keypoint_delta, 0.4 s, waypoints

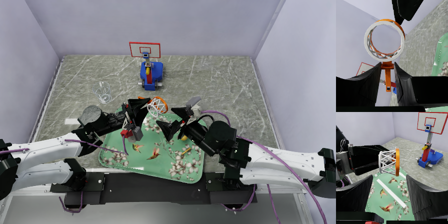R 5 593 352, -74 -7 67, 66 13 74, 72. L -61 615 413, 93 -12 34, 26 89 -39, 26. Camera 878, 1 85 53, 100 -1 0

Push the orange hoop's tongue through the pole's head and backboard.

R468495529498499496504501503 L500500500496487506504513494
